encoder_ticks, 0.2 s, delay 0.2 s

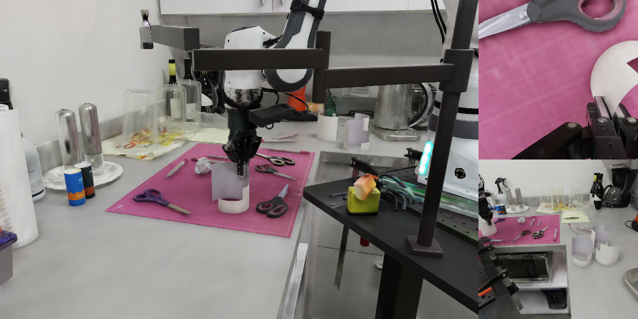R joints 41 25 10 -140 -18 163 44, 275 387 80, 0 0 -100, -40 92 0, 4. Camera -506 759 413, 86 -40 -33, -42 -91 0
2519,2327,2164,455,1846,3903,2549,4

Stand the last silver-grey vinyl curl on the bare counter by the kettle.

2478,2279,2187,437,1872,3874,2511,0
